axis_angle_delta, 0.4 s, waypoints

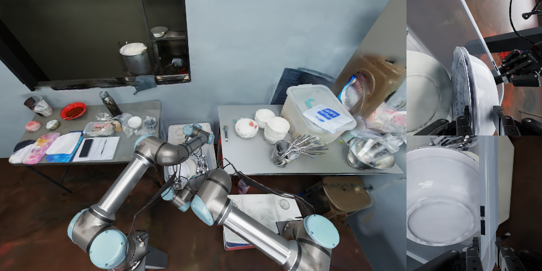R 463 263 -280, 58 5 -81, -81 -7 -58, 22. L 603 194 -215, -58 49 -65, -50 41 76, 34. Camera -97 50 971, 62 -3 -78, -7 -100 -1

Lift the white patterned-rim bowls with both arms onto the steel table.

right position: 0.1 0.0 0.0; rotation: -0.57 0.39 -0.72 0.1; gripper: 0.0
left position: 0.1 -0.1 2.0; rotation: 0.58 0.82 -0.03 0.2; gripper: 0.0
